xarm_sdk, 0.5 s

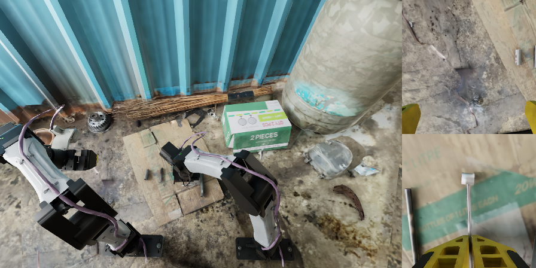R 262 60 18, 20 1 -98, 7 -100 1, 3. L 220 408 212, 37 -16 -91, 0 -98 17, 94. Camera -92 15 855, 57 -1 -82, 2 -100 3
right.set_servo_cartesian([261.7, 59.6, 17.6, 179.6, -11.6, 3.8])
right.set_gripper_position(23)
left.set_servo_cartesian([219.7, 408.4, 212.0, 169.2, -21.6, 3.7])
left.set_gripper_position(843)

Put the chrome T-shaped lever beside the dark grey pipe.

right.set_servo_cartesian([262.3, 58.8, 17.2, 179.5, -11.8, 3.9])
right.set_gripper_position(209)
left.set_servo_cartesian([219.6, 408.3, 211.8, 169.1, -21.5, 3.7])
left.set_gripper_position(850)
